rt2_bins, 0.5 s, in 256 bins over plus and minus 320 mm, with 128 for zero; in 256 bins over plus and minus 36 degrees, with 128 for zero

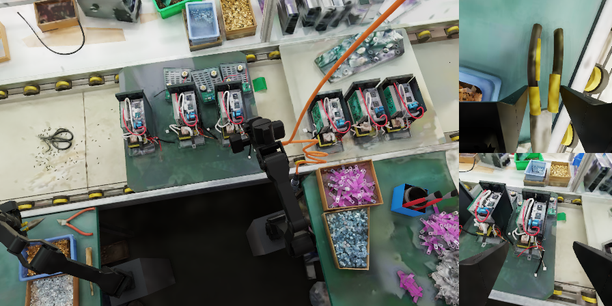R 350 -305 353, 75 -1 -66, 1 -100 2, 86. L 312 633 123, -3 17 -98, 99 15 0, 40. Camera -48 -95 1468, 29 -9 -95, -31 -95 0

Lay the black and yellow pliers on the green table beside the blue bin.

0 128 128 128 128 128 128 0 129 128 118 128 128 128 255
